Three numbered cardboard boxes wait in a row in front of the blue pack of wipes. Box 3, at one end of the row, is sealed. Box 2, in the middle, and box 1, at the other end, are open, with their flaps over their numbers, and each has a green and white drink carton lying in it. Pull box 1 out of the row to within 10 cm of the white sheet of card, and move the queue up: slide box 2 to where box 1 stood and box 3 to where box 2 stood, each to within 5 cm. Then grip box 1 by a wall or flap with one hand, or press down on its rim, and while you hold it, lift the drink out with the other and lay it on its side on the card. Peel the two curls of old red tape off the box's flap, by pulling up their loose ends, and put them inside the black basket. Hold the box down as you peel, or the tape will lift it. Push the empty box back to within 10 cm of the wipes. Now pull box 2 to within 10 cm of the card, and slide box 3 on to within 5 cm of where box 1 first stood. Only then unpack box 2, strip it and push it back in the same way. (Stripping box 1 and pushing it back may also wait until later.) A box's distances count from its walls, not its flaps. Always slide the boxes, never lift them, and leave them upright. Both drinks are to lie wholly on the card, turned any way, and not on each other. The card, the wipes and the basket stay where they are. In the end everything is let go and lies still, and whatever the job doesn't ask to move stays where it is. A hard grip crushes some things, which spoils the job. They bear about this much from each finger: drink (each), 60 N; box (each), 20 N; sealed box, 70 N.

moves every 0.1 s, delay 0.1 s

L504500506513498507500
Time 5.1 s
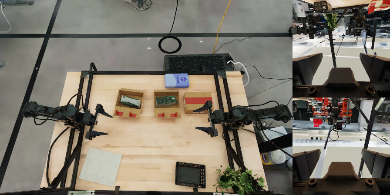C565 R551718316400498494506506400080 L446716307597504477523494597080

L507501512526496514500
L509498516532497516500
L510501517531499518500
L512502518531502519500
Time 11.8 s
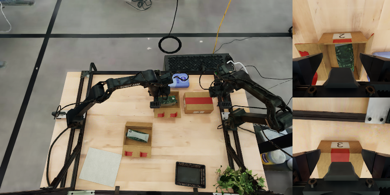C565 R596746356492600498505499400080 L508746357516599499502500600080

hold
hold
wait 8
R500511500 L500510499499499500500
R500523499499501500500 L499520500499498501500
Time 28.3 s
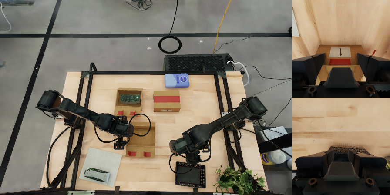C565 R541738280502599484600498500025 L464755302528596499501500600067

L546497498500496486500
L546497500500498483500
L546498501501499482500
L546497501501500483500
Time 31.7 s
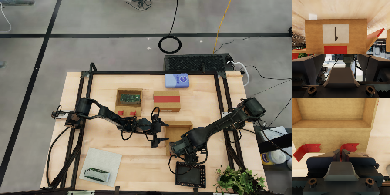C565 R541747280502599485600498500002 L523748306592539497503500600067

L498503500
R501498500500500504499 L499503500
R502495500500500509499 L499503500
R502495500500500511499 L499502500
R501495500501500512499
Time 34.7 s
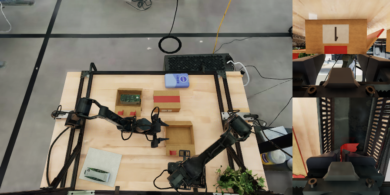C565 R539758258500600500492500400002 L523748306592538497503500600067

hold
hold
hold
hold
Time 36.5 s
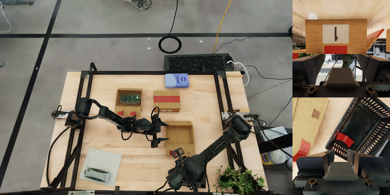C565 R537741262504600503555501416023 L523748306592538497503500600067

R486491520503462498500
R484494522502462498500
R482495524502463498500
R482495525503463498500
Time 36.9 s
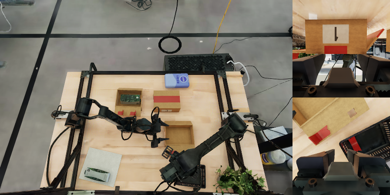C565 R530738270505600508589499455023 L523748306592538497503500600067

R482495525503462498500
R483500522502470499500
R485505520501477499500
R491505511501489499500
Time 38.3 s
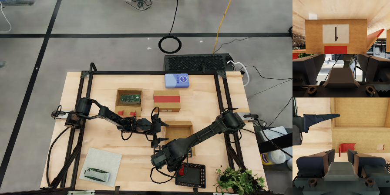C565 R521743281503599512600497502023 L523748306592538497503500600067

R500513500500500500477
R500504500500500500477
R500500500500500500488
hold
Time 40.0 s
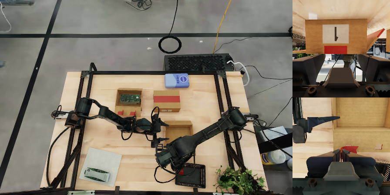C565 R522737281496599512600504501002 L523748306592538497503500600067

hold
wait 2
R510501491498515501499
R520503482497529501499
R527504475496538501499
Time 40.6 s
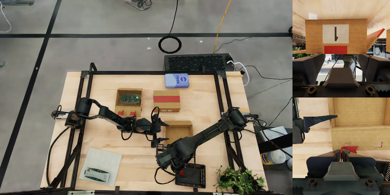C565 R526738278497599512598505482002 L523748306592538497503500600067

R528503475496540501499
R529504475496540500499
R528504475496540501499
R527505476496540501499
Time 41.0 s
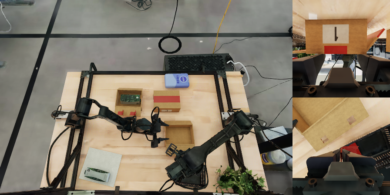C565 R538739269501600508574505433002 L523748306592538497503500600067

R525506477496541501499
R522511480496539500499
R519516482496536501499
R512529486496536501499
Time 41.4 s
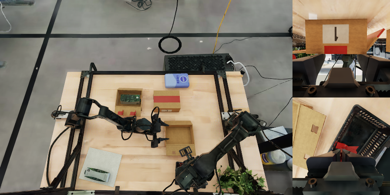C565 R548743260502600504529503404002 L523748306592538497503501600067

R507539488496538501499
R503537493497526500499
R502531498499514500499
R500516499499504500499
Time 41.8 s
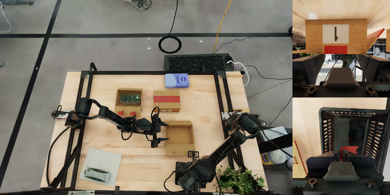C565 R550757257501600500493500400002 L523748306592538497503501600067

R500506500
hold
hold
hold
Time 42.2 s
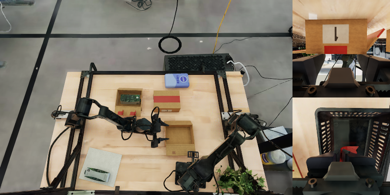C565 R550759257501600500491500400002 L523748306592538497503501600067

hold
R500500500500500500523
R500500499500499500523
R500500500500500500517
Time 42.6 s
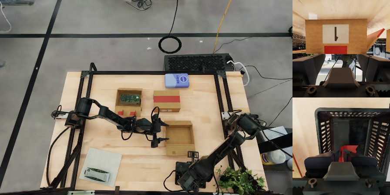C565 R550759257501600500491500400021 L523748306592538497503500600067

hold
hold
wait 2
R500484500500502500500 L496487501501502501500
R501468500500505500500 L492473503503504503500
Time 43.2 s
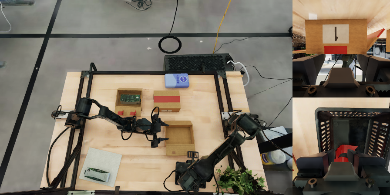C565 R550757257500600499491499400023 L522748306592540497503500600067

R499459508500512500508 L484463509507509506500
R499460518500517500508 L479458513510513507500
R497475532500528500516 L470473522515520511500
R496488541500536500512 L463487527518525515500
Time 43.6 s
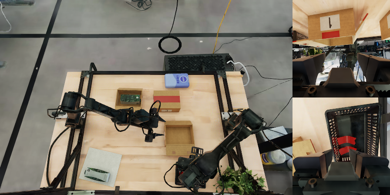C565 R550742263500600500468500405035 L513736311584553487522489597067

R495498548500541499518 L459493531520528516505
R496499549500541499512 L459494532520527516505
R495500550500540500518 L459495533520527516505
R495500551501540500512 L458496534521527517500
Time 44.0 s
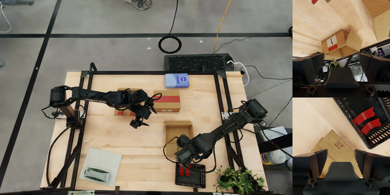C565 R548742282501600500421501438056 L495735324559576475561478576073

R495503549500540500518 L458496534521528516500
R494505548500541500512 L458496535520527516500
R492511539500532500512 L459496535521527516500
R491516530500524500506 L459497535521527517500
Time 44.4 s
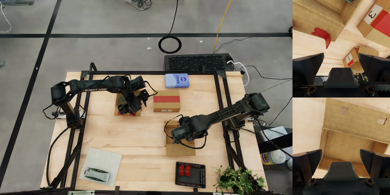C565 R545743299501600500401501488076 L477735337529593479590481540074

R494512515500511500500 L469509530520527516506
R498504505500504500500 L479520526519525515506
L493527518515519511500
L500528512512515508500
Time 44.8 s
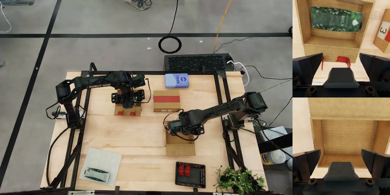C565 R543747303501600500400501497079 L466742347503600496600497503079

L503516505506508503500
L503503503503503500500
L503497501
L503496500
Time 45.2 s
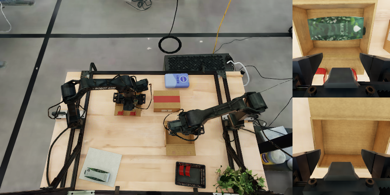C565 R543747303501600500400501497079 L467747348499600501600501496079

L503497501
L503497501
L502498501
L502498501
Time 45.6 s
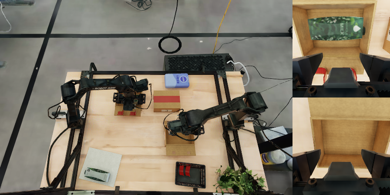C565 R543746303501600500400501497079 L467747348499600501600501496079

hold
hold
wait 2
R500512500 L500510500
R498524500 L500521501
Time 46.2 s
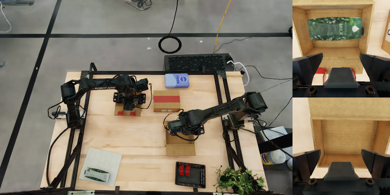C565 R543748303501600500400501497079 L467747348500600502600500496079

R504526500 L504519496
R509522500 L509511491
R521512499 L512504478
R531504498 L512501469499499500500
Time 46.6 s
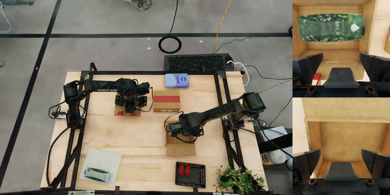C565 R546756303500600500400500497079 L470753345500600502600500496079

R540501499500501500500 L513500460
R545501500 L513501457
R547501499500502499500 L513500456499499500500
R547500499 L514500456
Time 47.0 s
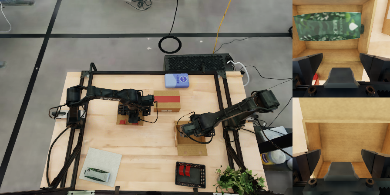C565 R564756303501600500400501498079 L475753329500600502600500497079

R545500503 L513500456
R542501507500502500500 L512500455
R528501517 L512500455
R515500525 L512500456499500500500
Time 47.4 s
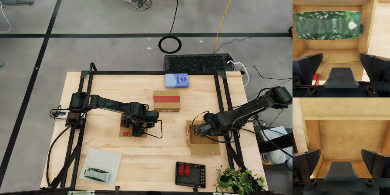C565 R580756306502600500400502502079 L481753312500600502600500498079

R505499533 L512500456
R502500537 L513499457
R501500543 L512499460
R502500546 L510499463499500500500
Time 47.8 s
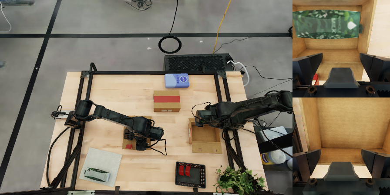C565 R581756318501600500400501501079 L485753297500600502600500497079

R501500548 L505500480
R500499548 L502501493
R501499547501499501500 L496487503499494500500
R501499548 L493473505499489500500
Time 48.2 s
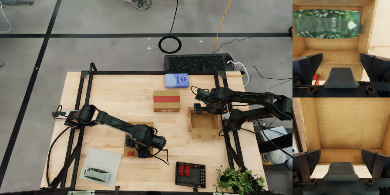C565 R581756339501600499400501501079 L487752290500600502600500499079

R501500548 L487469507498481499500
R501500549 L481473508498476499500
R501500544 L476482508496470497500
R501500539 L473489508494465496500
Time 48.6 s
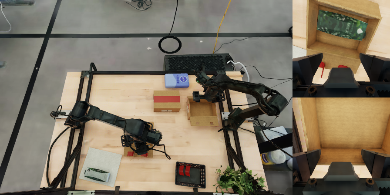C565 R582756358500600499400500501079 L480740293502600500595498531079

R500500522 L471495508493463495500
R500500508 L470497508493462495500
L469496508493462495496
L469496508493463495500
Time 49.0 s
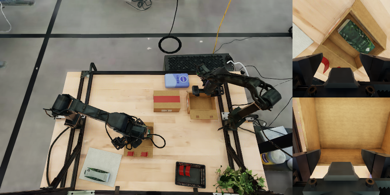C565 R582756363500600499400500500079 L470738296510599496571496571079

L469496509493463496495
L469496509494463495500
L470496508494464495500
L472497508494466496500
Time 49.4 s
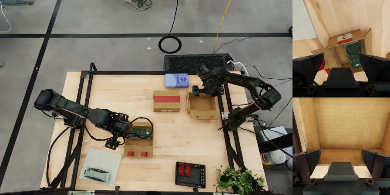C565 R582756363500600499400500500079 L457735300520598498519498598074

L484498506496480498500
L495500502499493499500
hold
hold
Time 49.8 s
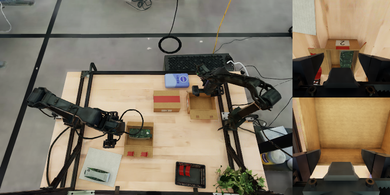C565 R581756363500600499400500500079 L453735301523597499502500600074

hold
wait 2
R498485498500495501500
R497470495500489501500
R490465494501482501500
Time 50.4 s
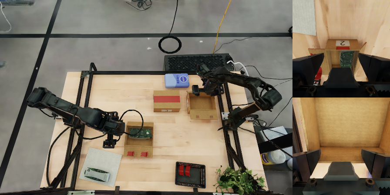C565 R581751363499600499400499494079 L453735301523597499502500600074

R485469494501477501500
R477481495502470501500
R473491496502464502500
R468497496502460502500
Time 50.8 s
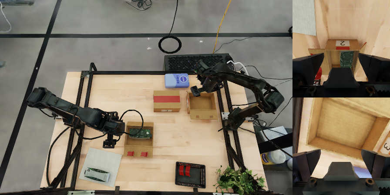C565 R573743361498600501410498455079 L453735301523597499502500600074

R467498497502460501500
R466499496502460501500
R467498496502461502500
R467500495501461502500
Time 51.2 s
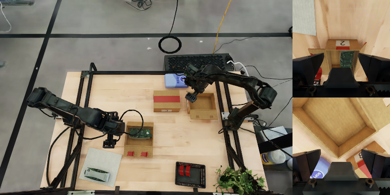C565 R560742360495600500447498415079 L453735301523597499502500600074

R468501495501461502500
R472508494502463502500
R477513493502466502500
R488510495501480500500
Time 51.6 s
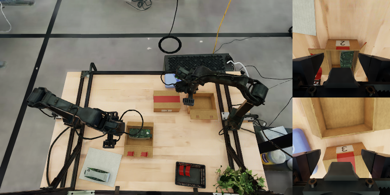C565 R549745358492600499496498400079 L453735301523597499502500600074

R497504498500493500500
hold
hold
hold
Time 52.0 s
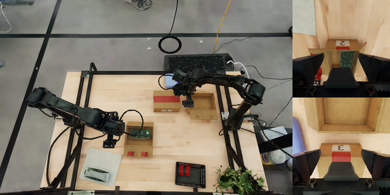C565 R548746358493600498502498400079 L453735301523597499502500600074

hold
R499511500
R498523500
R495525500
R491520500
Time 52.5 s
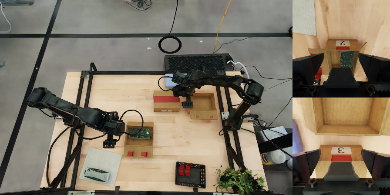C565 R547753358492600498503498400079 L453735301523597499502500600074

R482511500500501502500
R475505499500502503500
R464500499501504506500
R456499499501505509500
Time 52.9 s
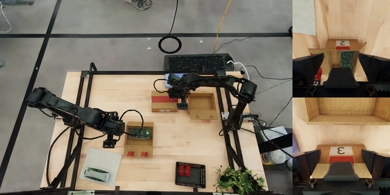C565 R538756358489599499500499400079 L453735301523597499502500600074

R453499501500504511500
R453498503500501511500
R453499503501500510500
R453498503501500510500
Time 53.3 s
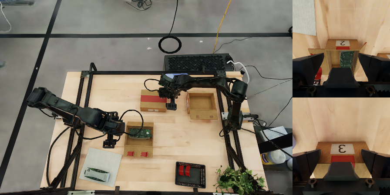C565 R519756358475597500497499400079 L453735301523597499502500600074

R453499503500500510500
R453498503500500510500
R454498504501499509500
R454498504501498509500
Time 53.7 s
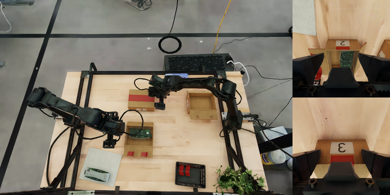C565 R500756359462593500497499400079 L453735301523597499502500600074

R458498505501498509500
R463499504500498508500
R479499502500498505500
R493499501
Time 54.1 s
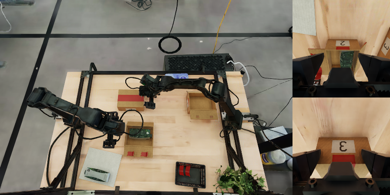C565 R486756361453588500500499400079 L453735301523597499502500600074

hold
hold
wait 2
R505486498500500502500 L512502501
R509471494500500504500 L525504502500501500500
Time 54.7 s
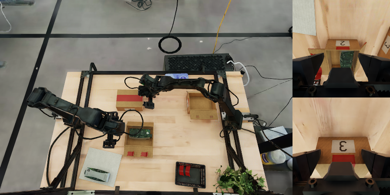C565 R487755360452588499500499400079 L454735301523597499502500600074

R514463482500500508500 L540507504500502499500
R518464471500500511500 L549509505500503499500
R521481453500500514500 L551513505
R521493443501500517500 L548516504500502500500
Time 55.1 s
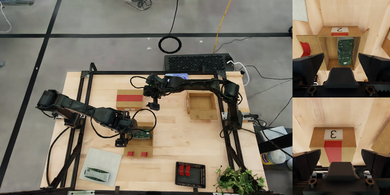C565 R494741349440580499500500400079 L472739303523597499504500600074

R521501437501500518500 L534519502
R522500438501501518500 L522519501500502500500
R521500438500501518500 L510511499
R520500438500501519500 L504504499
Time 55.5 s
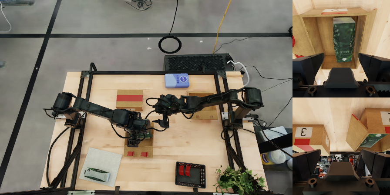C565 R502742324422562501500501400079 L482746304523597498506500600074

R506505446500500518500
R492511454501500518500
R480513471501501514500
R475514483500501510500
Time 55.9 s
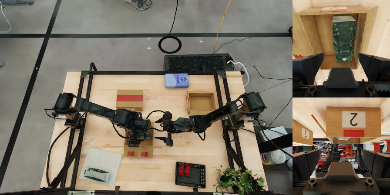C565 R500745305409542502499503400079 L482746304523597498507500600074

R483508495500501505500
R494503498
hold
hold
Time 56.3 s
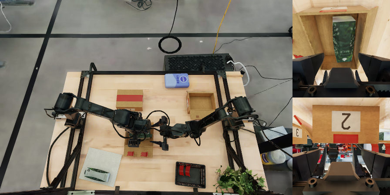C565 R496747304407538502499502400079 L482746304523597498507500600074

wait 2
R500505500 L501509501
R500510499 L501518500
R500511499 L501522499
R501510500 L500520497
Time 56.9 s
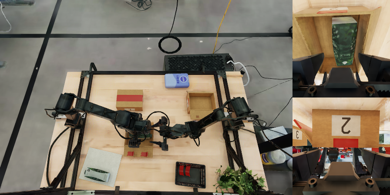C565 R496750304407538502499502400079 L482752304523597498507501600074

R500506500 L500519497
R501504500 L500518496
R501503500 L499512498500500500460
R502504500 L498508499500500501460
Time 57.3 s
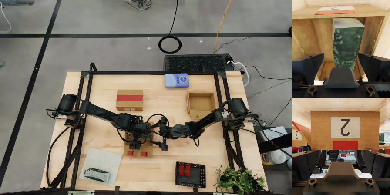C565 R495750304407536502498501400079 L483757303524597498507500600061

R501504501 L499503499500500501460
R501504501 L500501500500500500460
R501503500 L499501500500500500460
R501503500 L499500500500500500460
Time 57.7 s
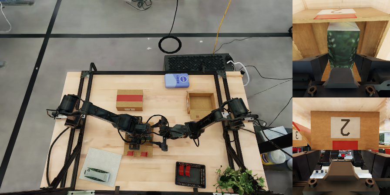C565 R495750304407536502498501400079 L482758303524597498507500600052

R501503500
R501503500 L498492500
R501502500 L497482500
L498469500
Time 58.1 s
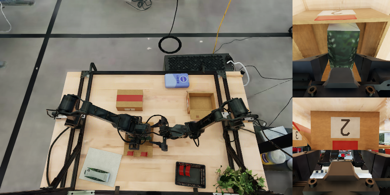C565 R495750304407536502498501400079 L481757302523597498507500600052

R501502500 L500461500
R501502500 L499454501
L498450501
L498456501
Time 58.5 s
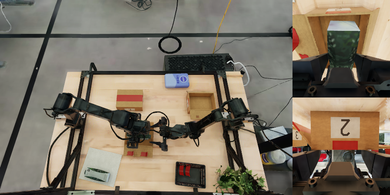C565 R495750303407536502498501400079 L481739302523597498508500600052

L499462501
L500479500
L501491500
L501498500
